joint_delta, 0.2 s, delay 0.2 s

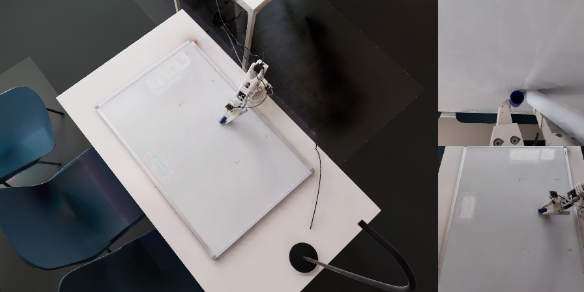R joints -9 -30 85 -10 -86, 193 11 29, 71 10 -69, -16 99 -2, 15. Camera 514 383 1315, -17 -21 -96, -77 63 0

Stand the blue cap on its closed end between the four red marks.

R511379495634832485
